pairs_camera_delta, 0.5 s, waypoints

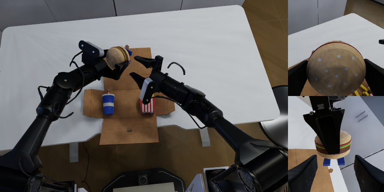R -27 -96 712, -78 -51 38, 27 -81 -53, 56. L -98 -129 734, 57 -47 67, 80 49 -35, 82. Camera 854, -1 -36 -93

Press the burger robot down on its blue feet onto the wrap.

R: position x=+59 y=+27 z=+40 rotation rx=-27.4 ry=+9.2 rz=+22.7 grip=-2 | L: position x=-51 y=+152 z=-28 rotation rx=-9.9 ry=-15.4 rz=+24.0 grip=-40
